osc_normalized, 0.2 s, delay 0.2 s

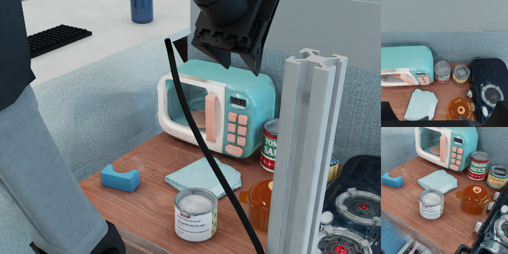R 333 -6 262, 75 -1 -66, -1 -100 1, 46. Camera -224 -315 511, 71 51 -48, 58 -81 0

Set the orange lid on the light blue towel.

[0.001, -0.061, -0.163, 0.001, 0.086, -0.052, -0.24]
